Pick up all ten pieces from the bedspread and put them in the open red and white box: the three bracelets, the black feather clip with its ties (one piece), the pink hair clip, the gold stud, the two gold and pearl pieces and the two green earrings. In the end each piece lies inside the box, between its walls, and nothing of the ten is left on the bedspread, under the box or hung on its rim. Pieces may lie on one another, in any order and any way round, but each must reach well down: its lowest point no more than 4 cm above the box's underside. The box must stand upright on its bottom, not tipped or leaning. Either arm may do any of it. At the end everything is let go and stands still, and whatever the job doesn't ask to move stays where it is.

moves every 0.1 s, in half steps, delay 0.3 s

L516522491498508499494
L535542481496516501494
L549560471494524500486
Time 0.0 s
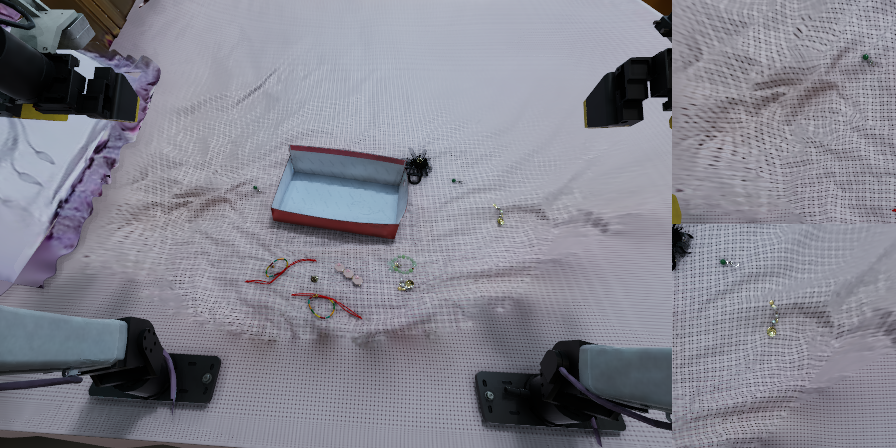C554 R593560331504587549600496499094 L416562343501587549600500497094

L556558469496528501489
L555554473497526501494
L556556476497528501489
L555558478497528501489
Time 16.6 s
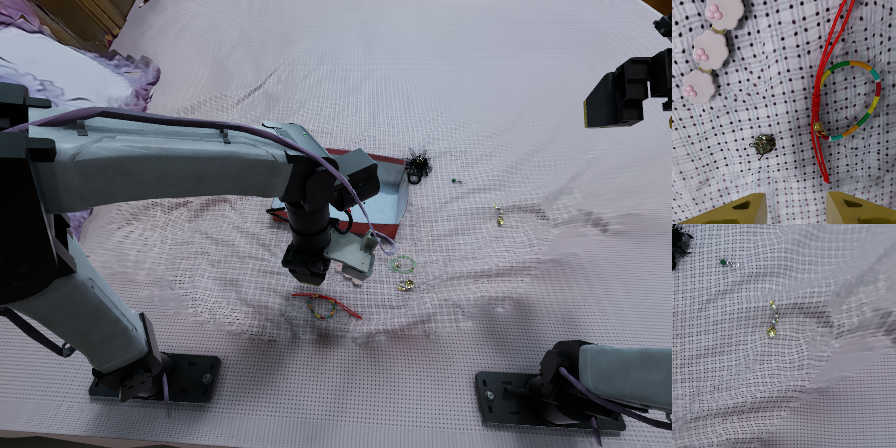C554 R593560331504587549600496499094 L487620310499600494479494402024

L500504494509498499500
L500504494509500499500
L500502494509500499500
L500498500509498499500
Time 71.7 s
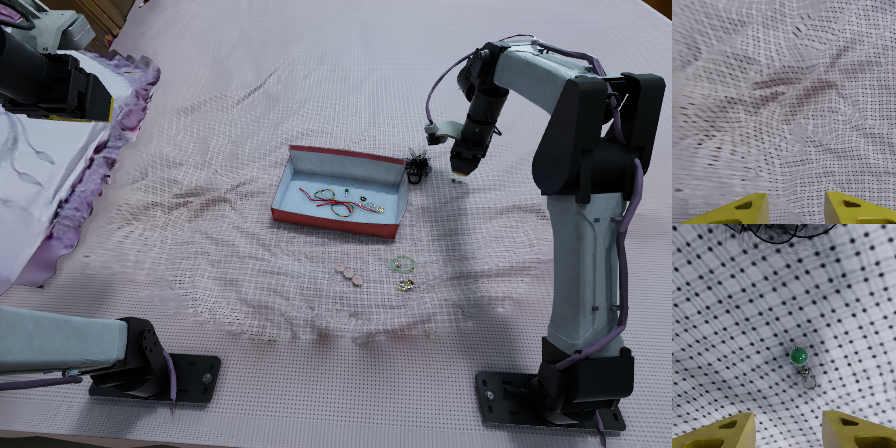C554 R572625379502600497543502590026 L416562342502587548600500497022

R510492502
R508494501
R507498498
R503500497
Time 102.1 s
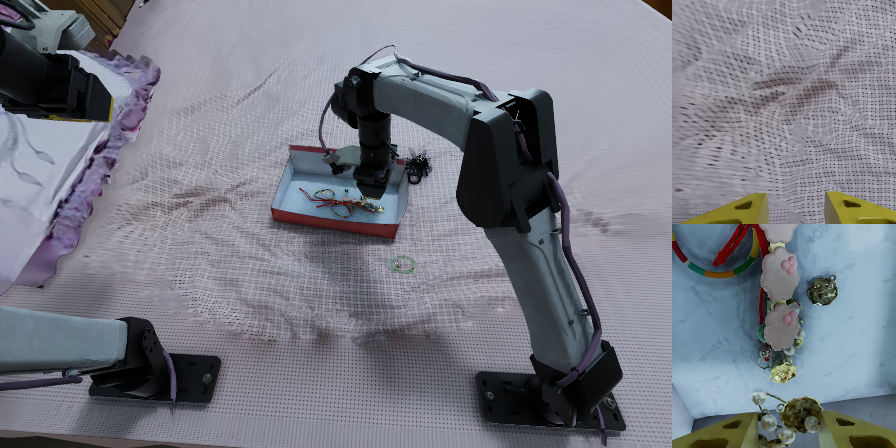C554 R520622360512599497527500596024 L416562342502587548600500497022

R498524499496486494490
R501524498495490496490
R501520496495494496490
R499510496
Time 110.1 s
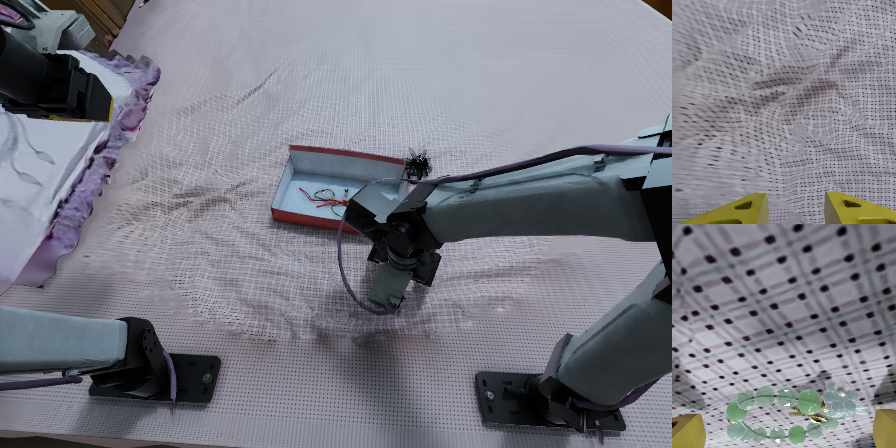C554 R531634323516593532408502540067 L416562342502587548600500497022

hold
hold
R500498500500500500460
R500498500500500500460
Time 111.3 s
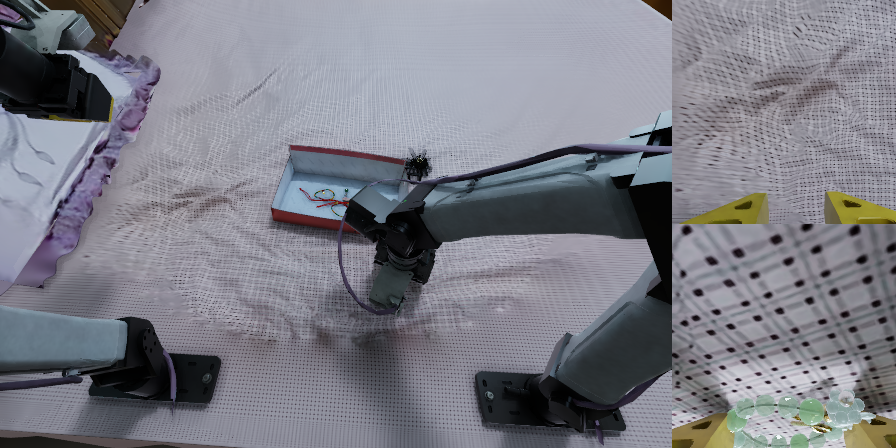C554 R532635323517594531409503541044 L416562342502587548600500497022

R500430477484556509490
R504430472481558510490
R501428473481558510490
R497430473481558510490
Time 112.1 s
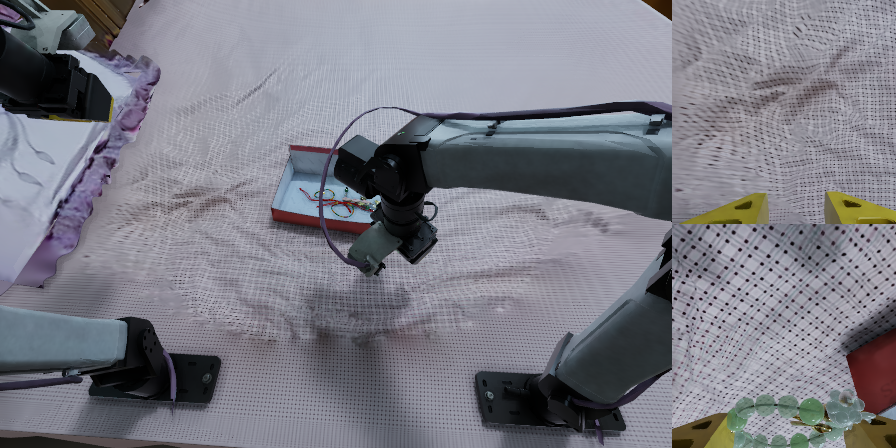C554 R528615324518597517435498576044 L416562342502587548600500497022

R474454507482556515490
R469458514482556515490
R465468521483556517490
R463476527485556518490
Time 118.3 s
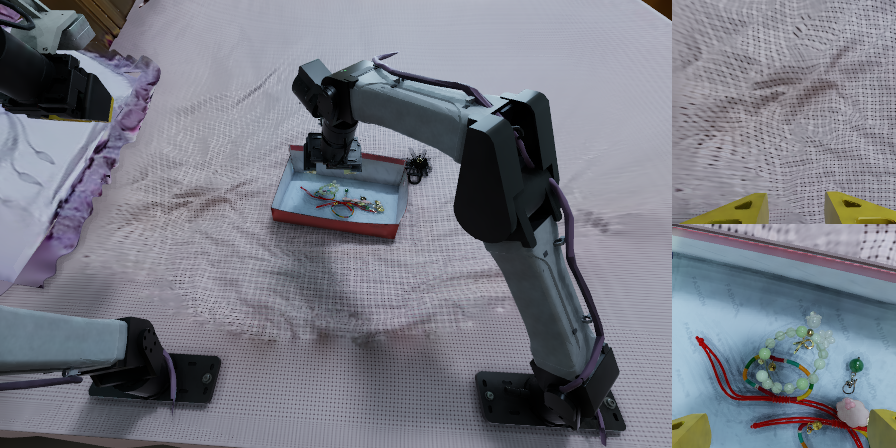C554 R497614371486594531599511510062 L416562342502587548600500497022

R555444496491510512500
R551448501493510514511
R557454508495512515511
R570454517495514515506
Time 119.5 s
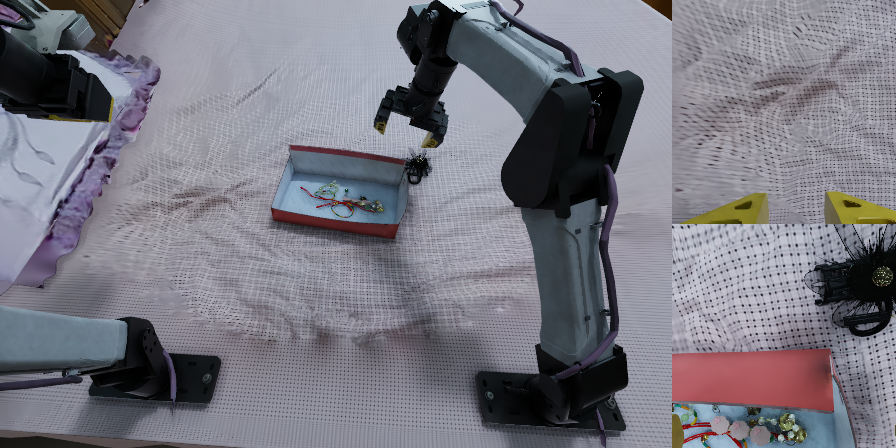C554 R536604383486597520595519475085 L416562342502587548600500497022

R532524505490506511500
R526518505492504510500
R518516502493502508500
R508516501493500508500
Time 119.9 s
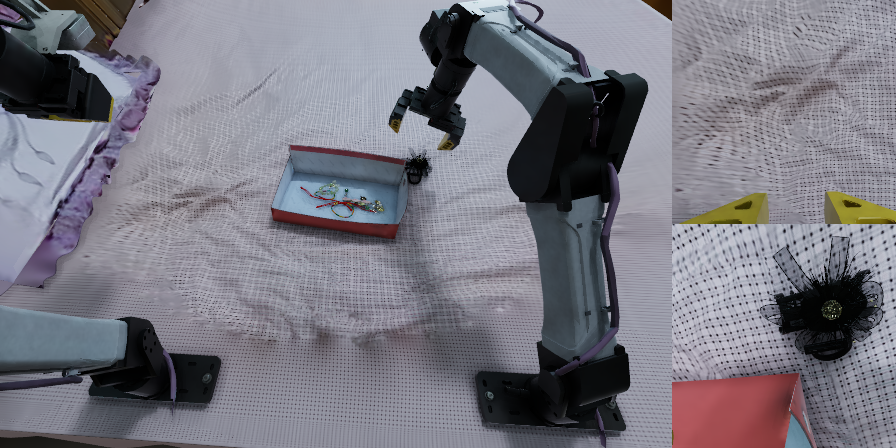C554 R545607386485597517592520468093 L416562342502587548600500497022

R504514499493500508500
R504510499495500507500
R506504500495502507500
R508502501497502508500
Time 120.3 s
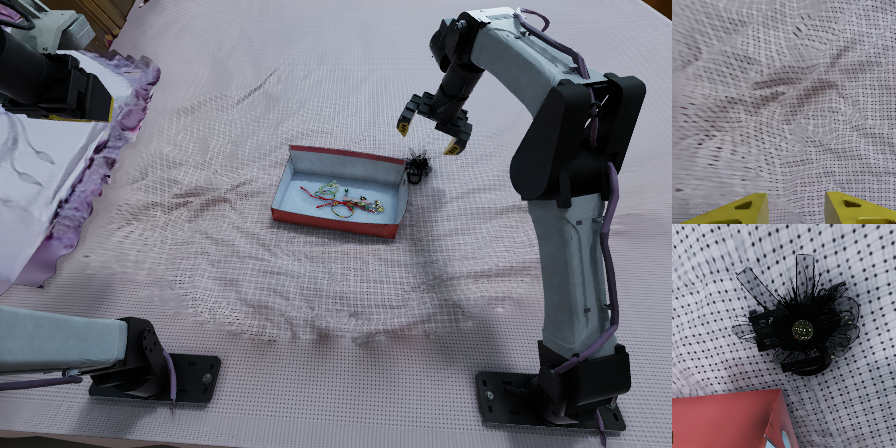C554 R549612387484598513591520464093 L416562342502587548600500497022

R508506501495502507500
R506506500495502507500
R502502501497502508500
R496496499498500506500
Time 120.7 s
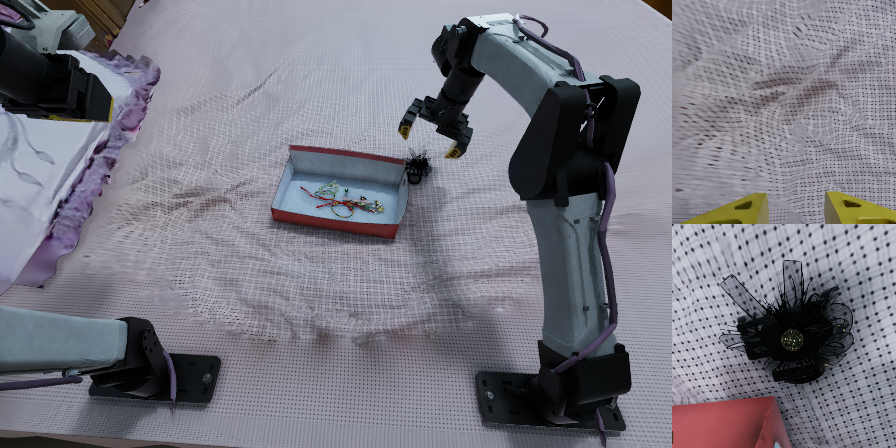C554 R550614387483598512590520462093 L416562342502587548600500497022

R496490499500500506500
R496490499500500506500
R496490499500500506500
R496490499
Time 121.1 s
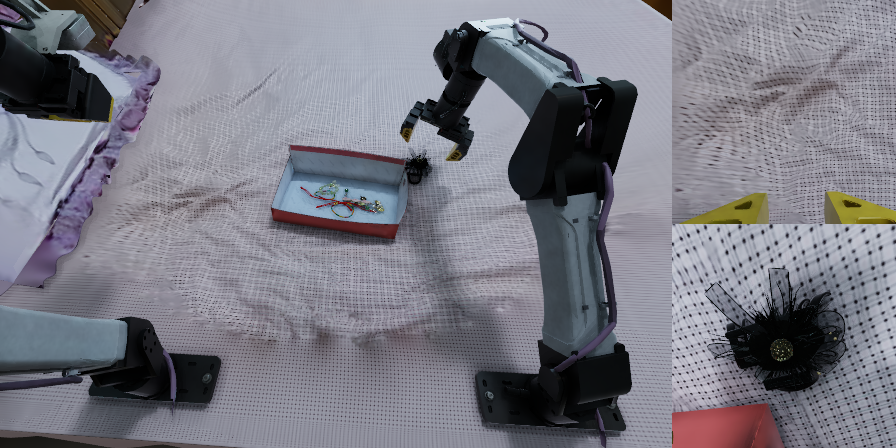C554 R551616387483598510590519461093 L416562342502587548600500497022

R498490499
R500492500
R501496498
hold
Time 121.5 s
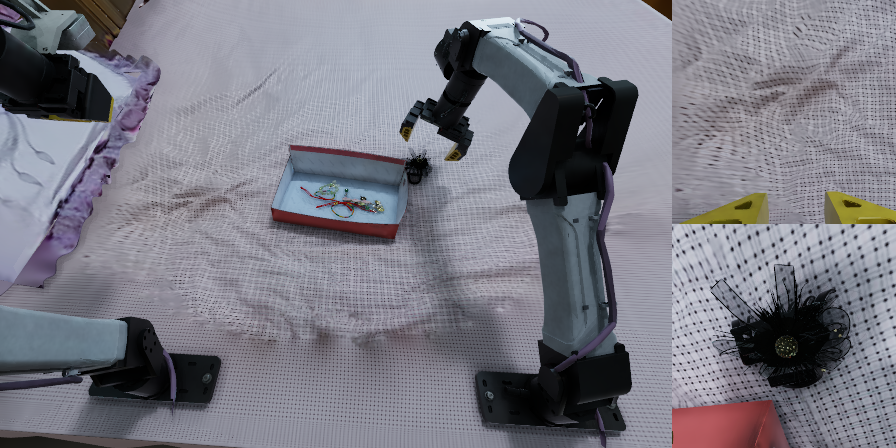C554 R551615387481598510590521461093 L416562342502587548600500497022

hold
hold
hold
hold
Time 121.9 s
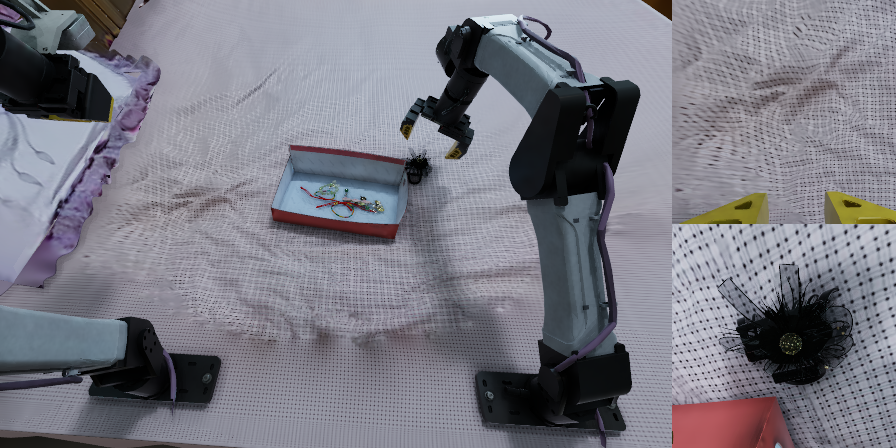C554 R551614387480597511589522461093 L416562342502587548600500497022

hold
hold
hold
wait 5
R497516503
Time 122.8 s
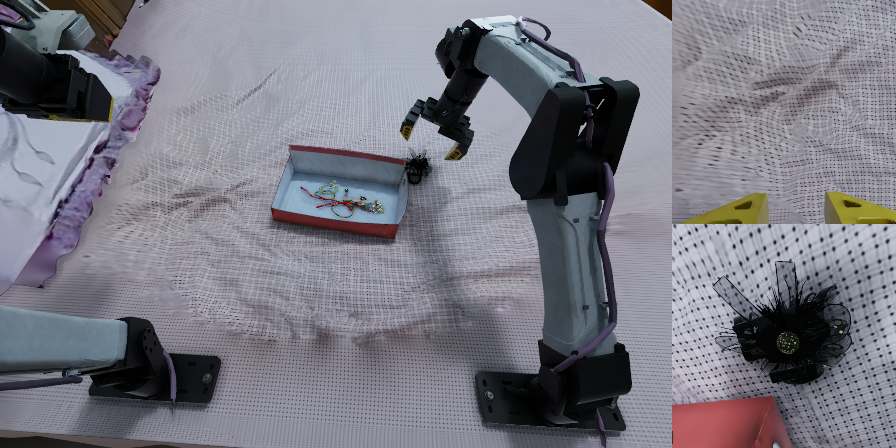C554 R551615387480598510589522461093 L416562342502587548600500497022

R491534507498500499500
R488552510496500499500
R483554517
R484560515
R487558512
R485550512
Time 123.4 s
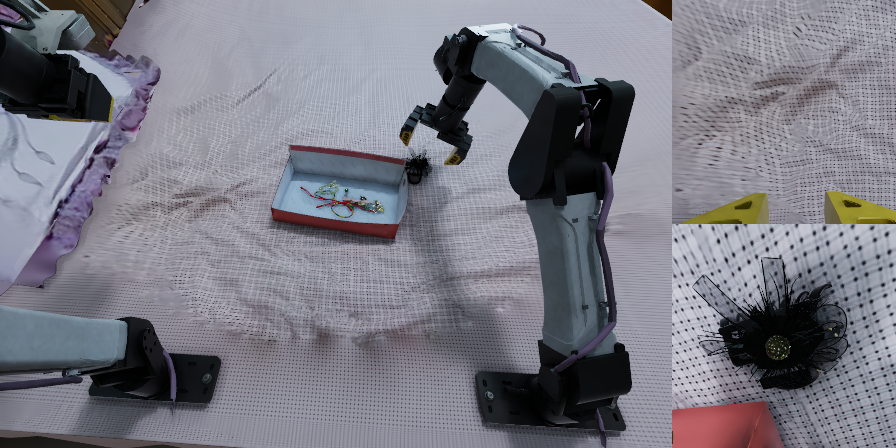C554 R551619387481598507589521460093 L416562342502587548600500497022

R484542513
R484538513
R485534512
R488534510
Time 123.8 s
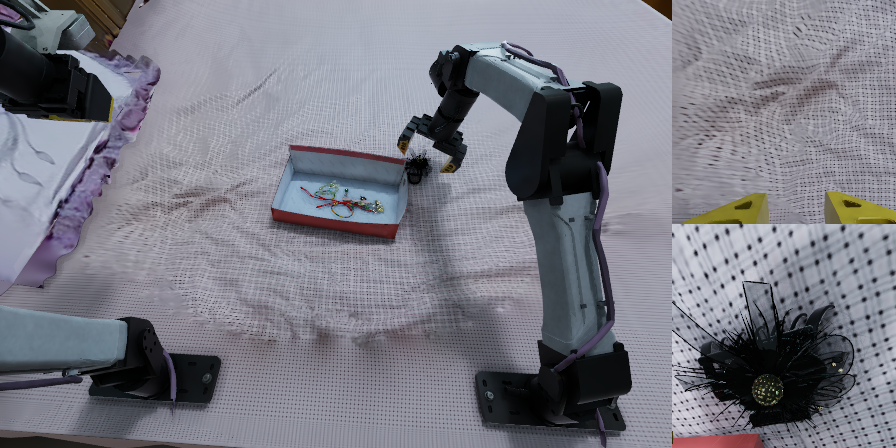C554 R550625388481598507589520460093 L416562342502587548600500497022

R488534509
R487536506
R487534506
R487528506
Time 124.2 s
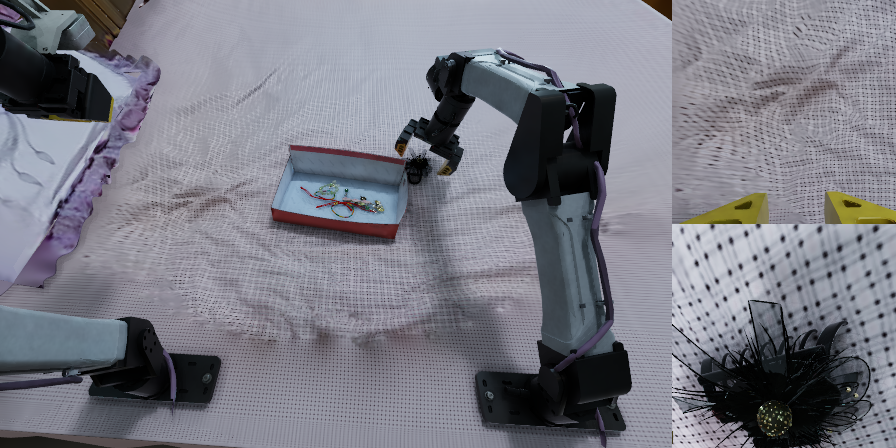C554 R550628389481598508589521460093 L416562342502587548600500497022

R488522504
R490520503
R491520501
R491520501
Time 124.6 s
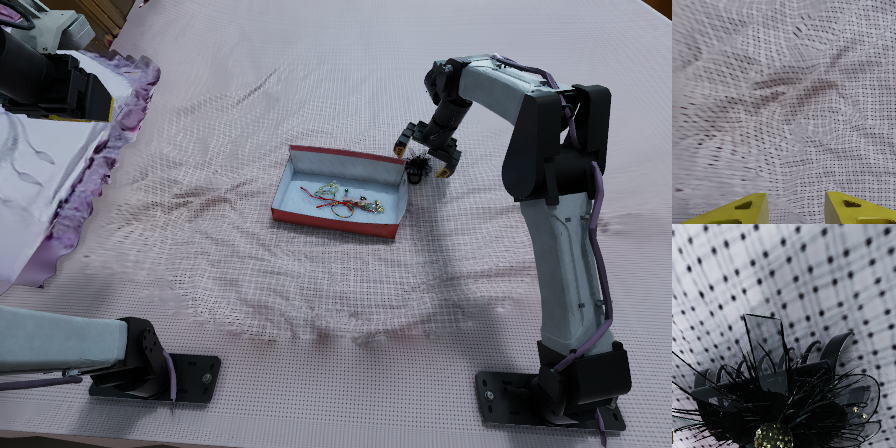C554 R549630389481598508589521460093 L416562342502587548600500497022

R492516499
R496510501
hold
hold
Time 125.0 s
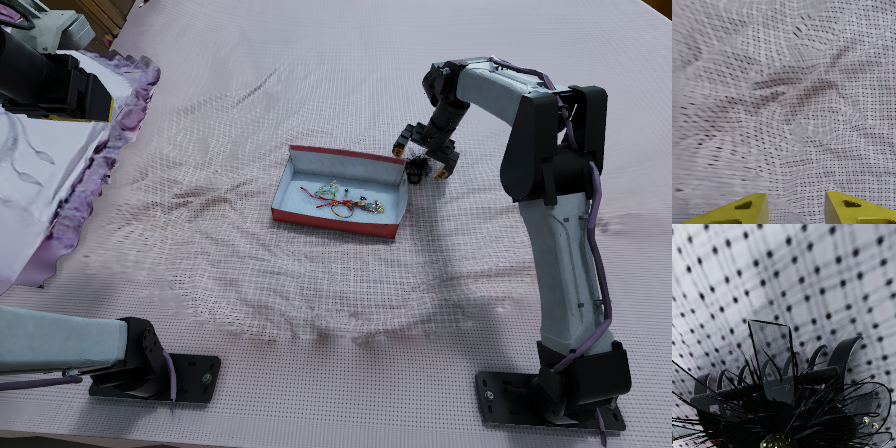C554 R548632389480598508589521460093 L416562342502587548600500497022

R503498503
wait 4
R502498501498500499495
R500496500498500499495
R500496500498500499492
R499496497498500499492
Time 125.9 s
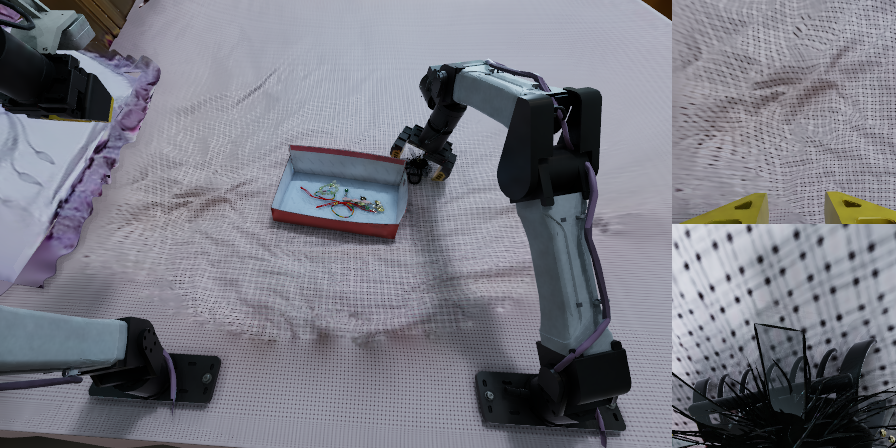C554 R547633389481598508589521460093 L416562342502587548600500497022

R501496498500500500492
R501498498500500500492
R501498498500500500492
R501498498500500500492
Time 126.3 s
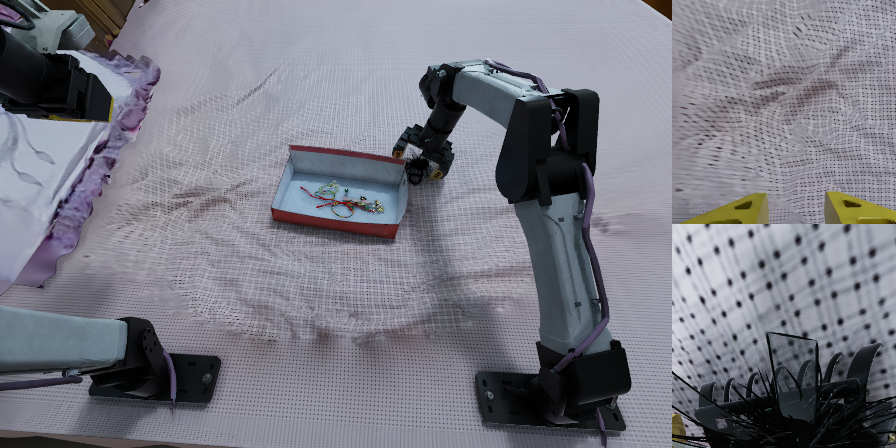C554 R547633390481598507589520460082 L416562342502587548600500497022

R501498498500500500492
R501498498500500500492
R499498497500500500495
R500472500507498498495
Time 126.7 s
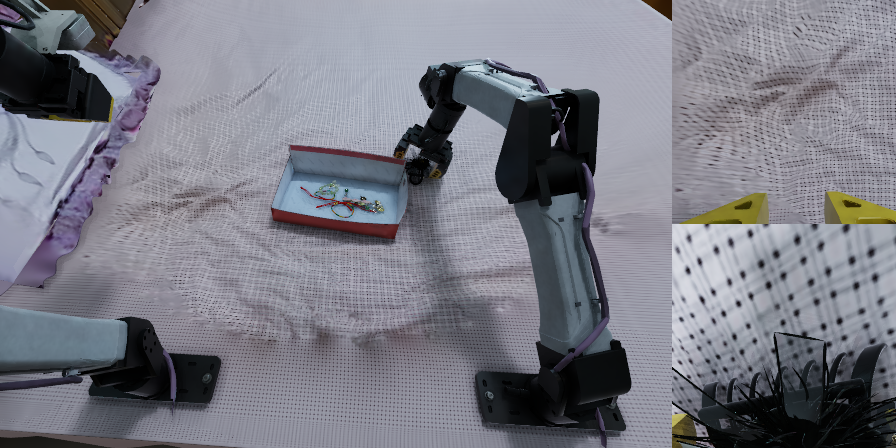C554 R547633390481598507589520460074 L416562342502587548600500497022

R502444501511496498506
R504400501521494495500
R499358504532492495500
R487326502536488494500
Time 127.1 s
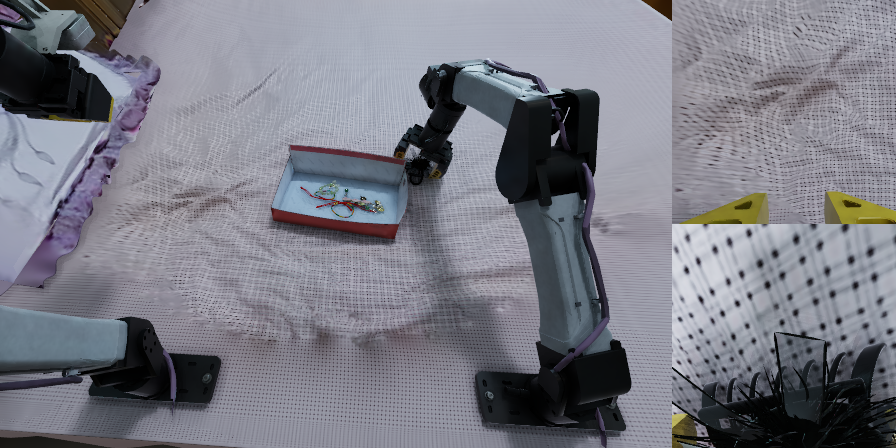C554 R548633389481598507589520460074 L416562342502587548600500497022

R484358503531490496500
R477366498528490493500
R462378488524490494500
R444368478524490492500
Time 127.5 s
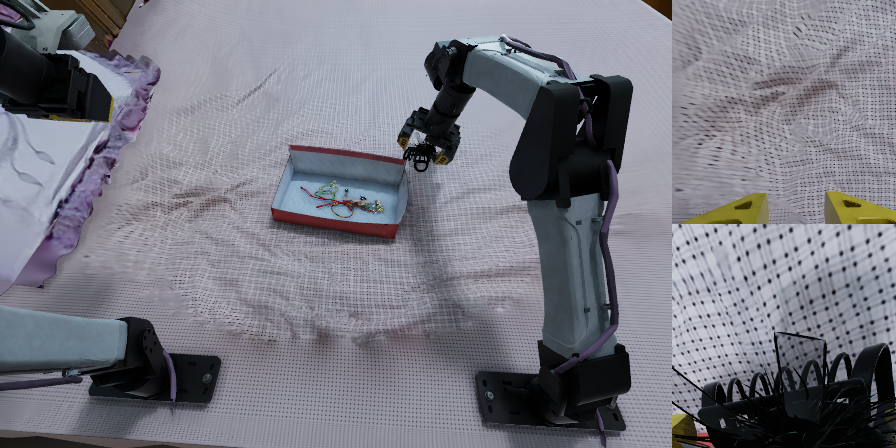C554 R548618389484597517591521464074 L416562342502587548600500497022

R427378467522490493500
R419396460521494495500
R423424459517498495500
R431460462512500496500
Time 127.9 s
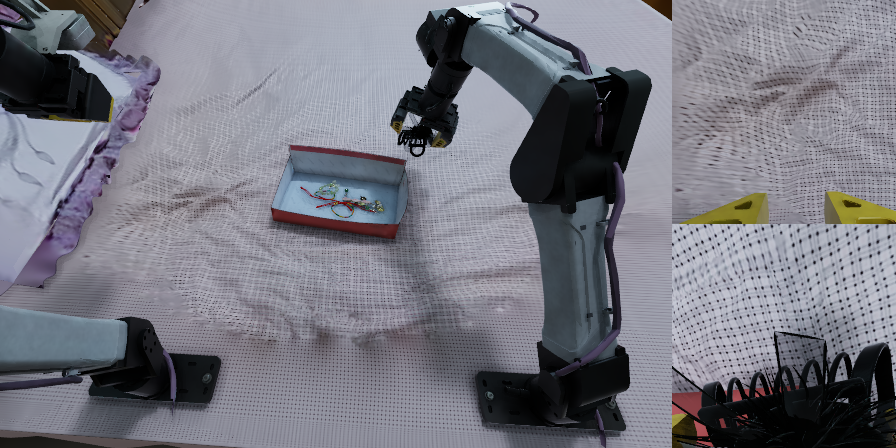C554 R541605386487596523593520470074 L416562342502587548600500497022

R436484466508502495500
R436498466508502495500
R455486484511502498500
R455494488513502498500
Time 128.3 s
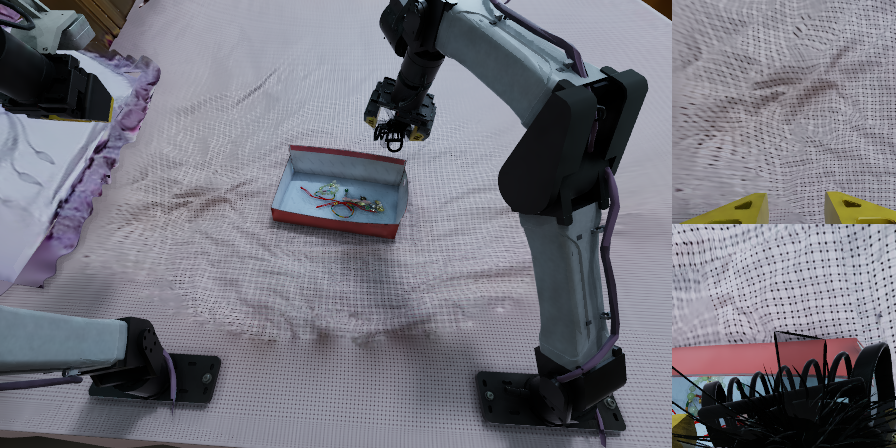C554 R526598379489596526595518476074 L416562342502587548600500497022

R451498493513502498500
R445512488512502496500
R459500496513502498500
R453520494510500495500
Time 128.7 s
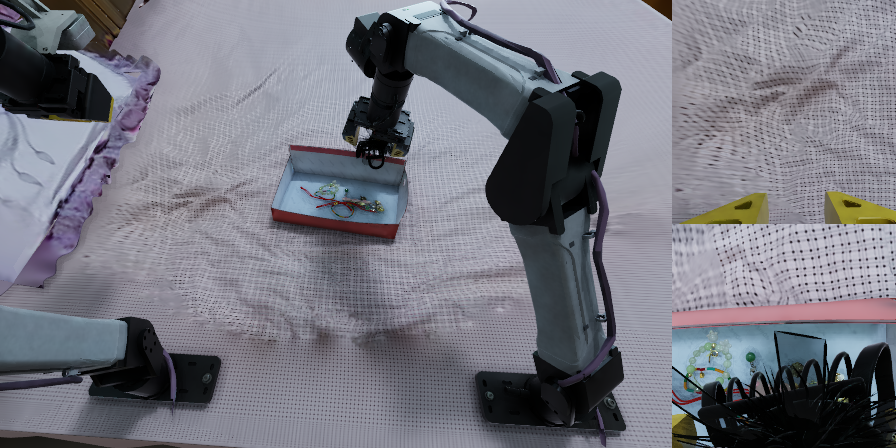C554 R517603373492597524597513478074 L416562342502587548600500497022

R455538494507500492500
R450552492505500491500
R465548498503502491500
R465560496502500490500
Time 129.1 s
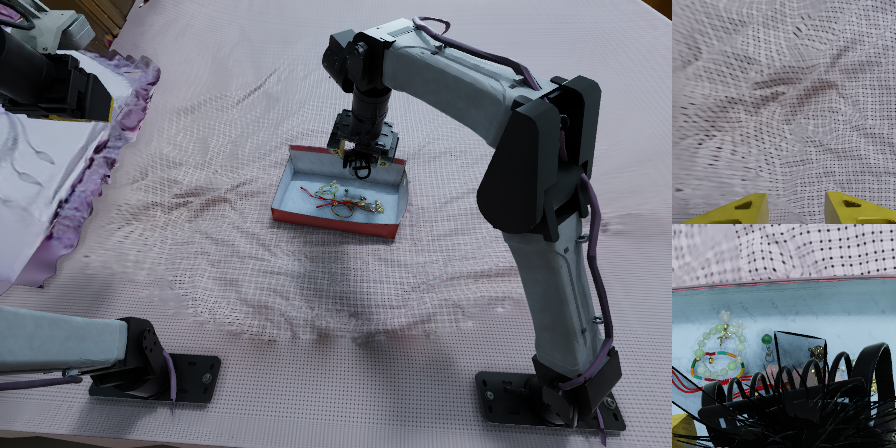C554 R510606369495597525597511480074 L416562342502587548600500497022

R473556499502500490500
R474554501503500491500
R476552502503500491500
R480542501503500492500
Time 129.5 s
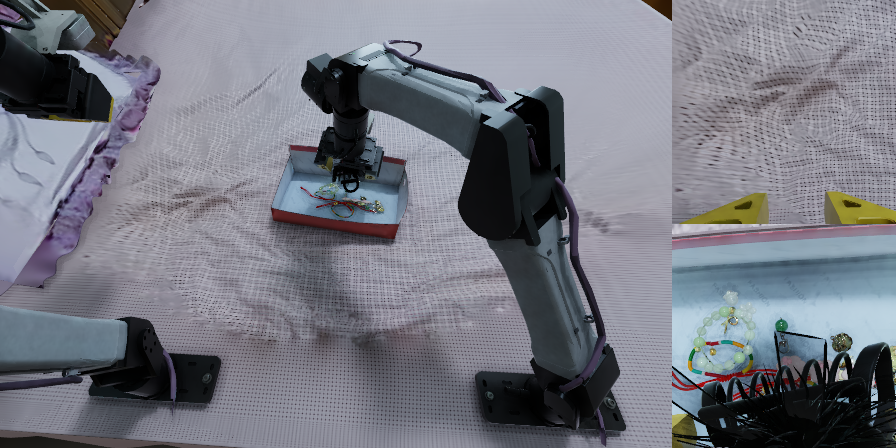C554 R504613366499597524598506481074 L416562342502587548600500497022

R483534505504500495500
R489526507504500495500
R490524509506500496500
R491524507504500495500
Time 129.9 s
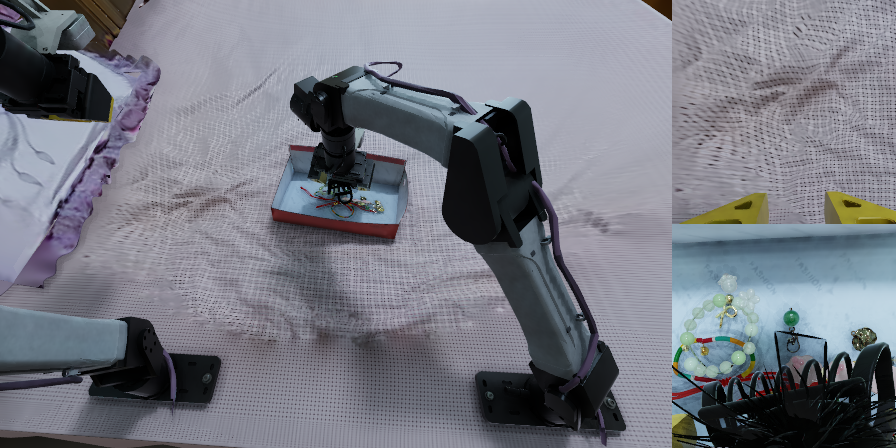C554 R501621365503597523598501482074 L416562342502587548600500497022

R489524507
R489524507
R488522509504500495500
R491516507
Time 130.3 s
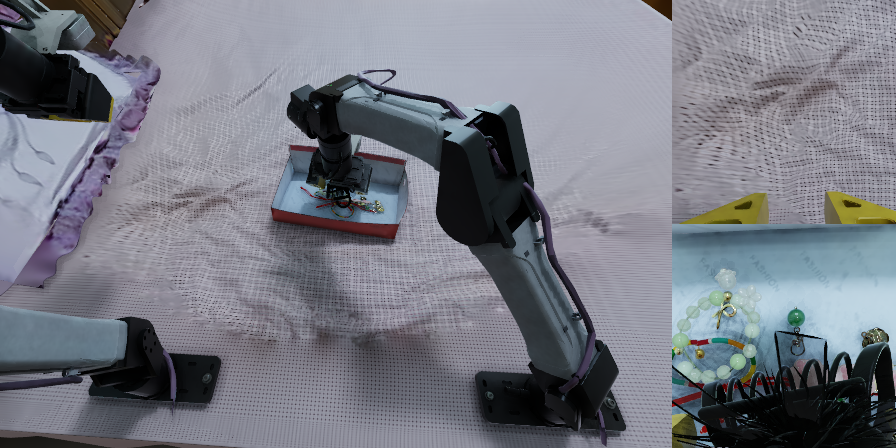C554 R500624365505597522598499482074 L416562342502587548600500497022

R492512510
R495502509
R494496511506500500500
R494496511506500500500
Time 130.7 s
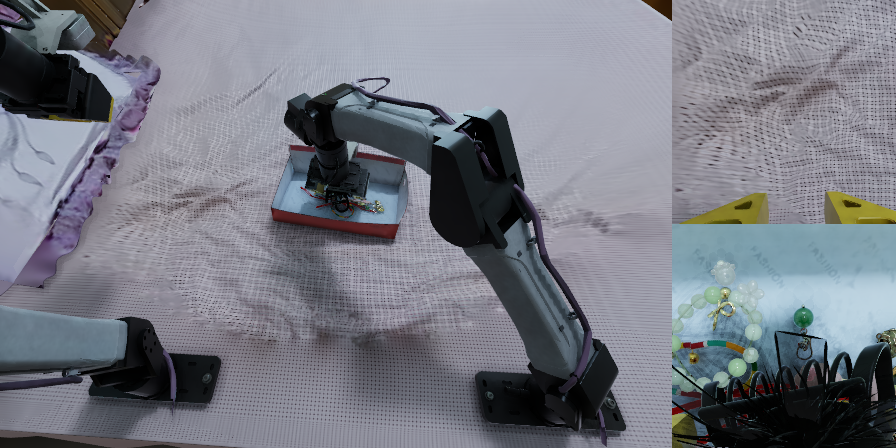C554 R499627364507597522598497483074 L416562342502587548600500497022

R494496511506500500500
R494496511506500500500
R493496508
R496500505
R497502503
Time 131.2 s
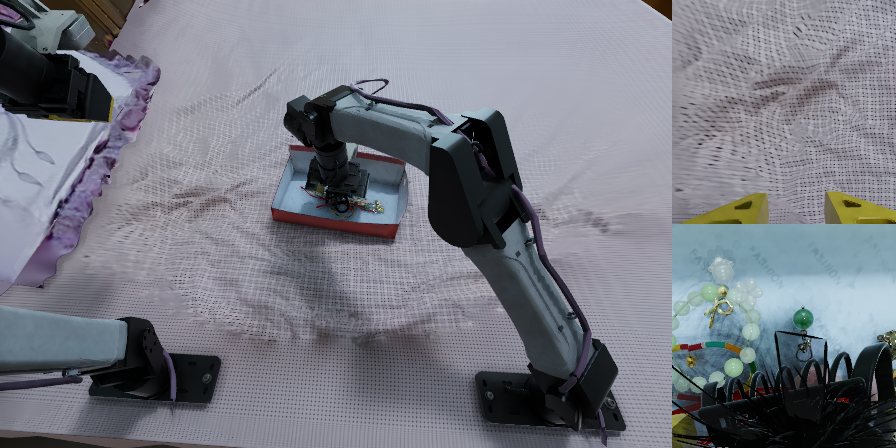C554 R499628365507597522598497483074 L416562342502587548600500497022

hold
hold
hold
hold
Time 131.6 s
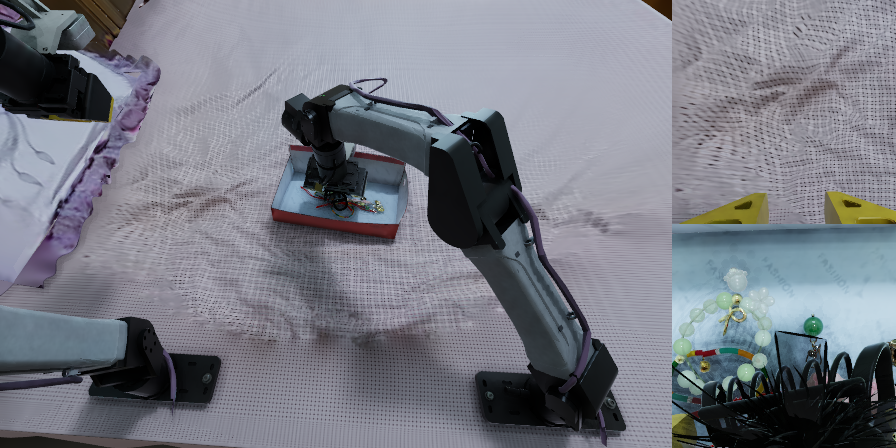C554 R498627366507597525598497483074 L416562342502587548600500497022

hold
hold
R501498498499500502520
R501498498499500502520
R520474492502500501513
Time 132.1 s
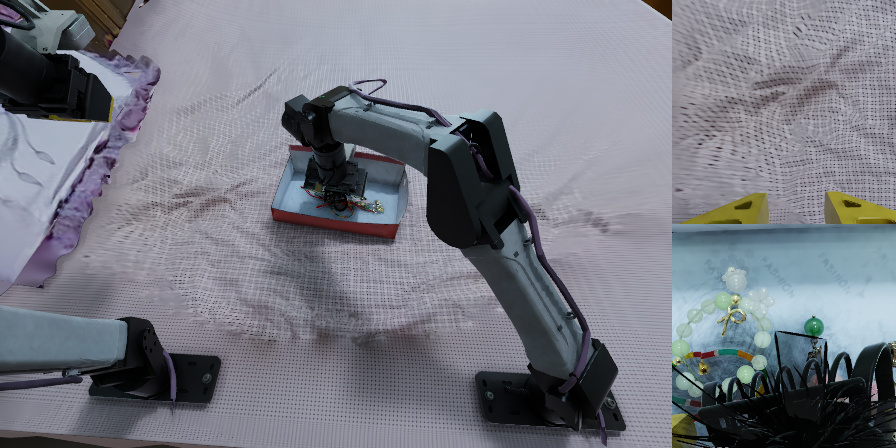C554 R498628366507597524598497483074 L416562342502587548600500497022

R540450485503498499500
R569418474504496499500
R585378471512494502500
R604360476518492504500
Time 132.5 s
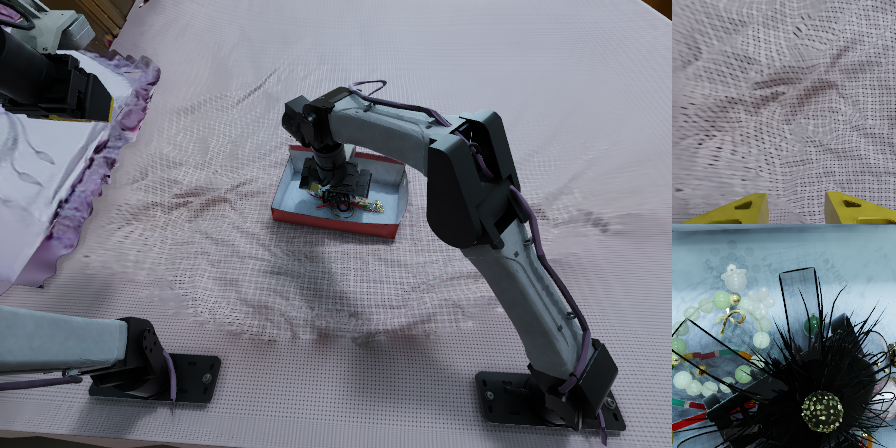C554 R499628365508597524598496483093 L416562342502587548600500497022

R613364477520492503500
R616386474517490500500
R616402468513488498500
R617412464512488496500
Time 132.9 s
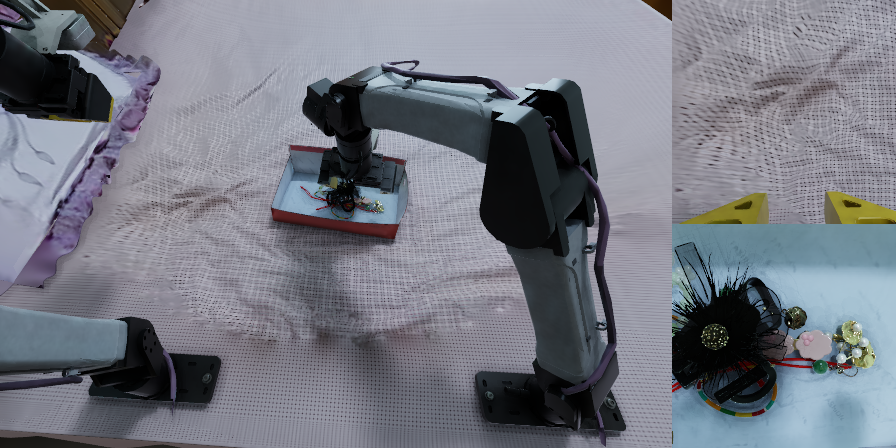C554 R512614359508596526599496484093 L416562342502587548600500497022

R619412460512488496500
R619412458512486496500
R622414453510486495500
R610430455508486496500
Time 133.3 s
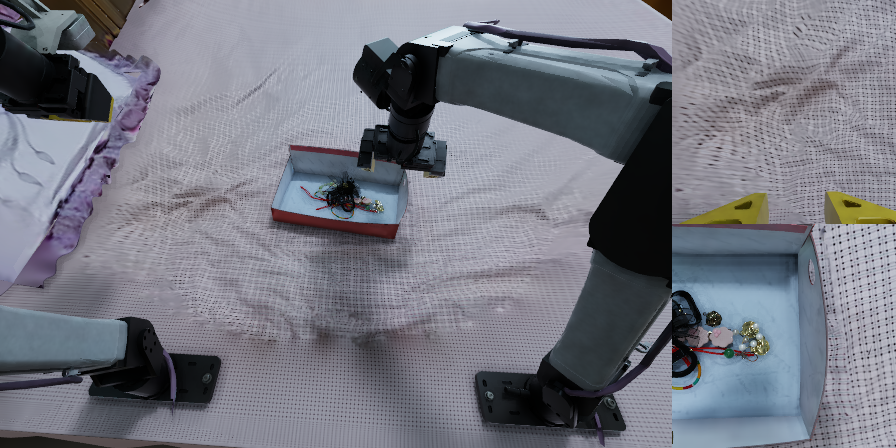C554 R530599354507594532599497486093 L416562342502587548600500497022

R593444455503486497500
R578456456501486496500
R552474463498486499500
R552474462498486499500
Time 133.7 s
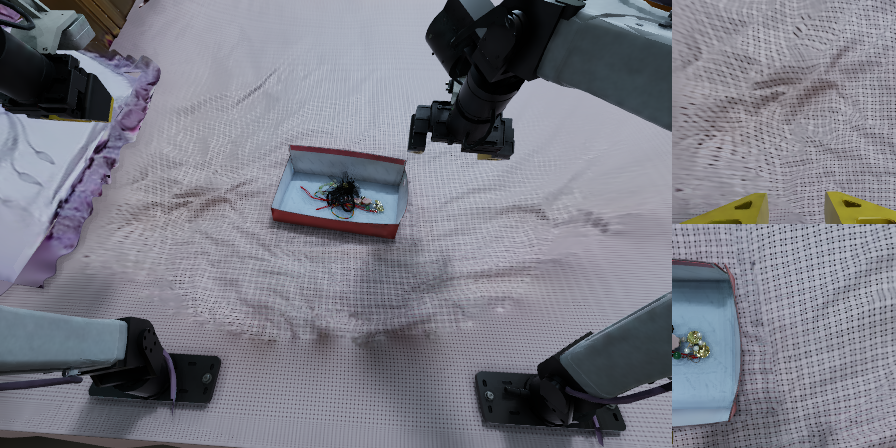C554 R549585349508591540599497487093 L416562342502587548600500497022

R557470461499486502500
R567462456502486501500
R550468461501488503500
R546468461501486503500
